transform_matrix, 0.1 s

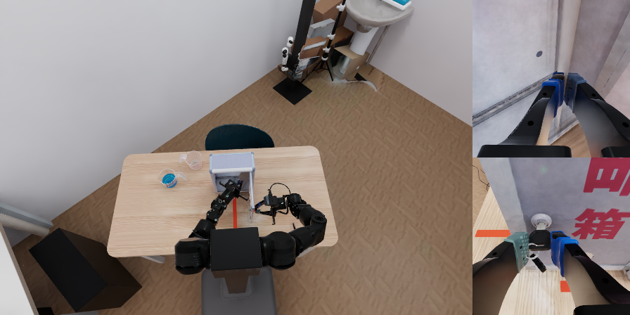R 234 -109 139, -1 92 -39, 100 1 0, 21. L 387 -38 113, 76 -56 -31, -59 -80 0, 1. Camera -115 -17 1320, 47 0 -88, -5 -100 -2
right matrix: -0.004 1.000 -0.009 0.234 0.387 0.010 0.922 -0.109 0.922 0.001 -0.387 0.139; gripper: 0.021
left matrix: 0.252 -0.594 0.764 0.387 -0.185 -0.804 -0.565 -0.038 0.950 0.002 -0.313 0.113; gripper: 0.001

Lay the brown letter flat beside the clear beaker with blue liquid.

right gripper: 0.018
left matrix: 0.246 -0.591 0.768 0.389 -0.186 -0.807 -0.561 -0.037 0.951 -0.004 -0.308 0.114; gripper: 0.000
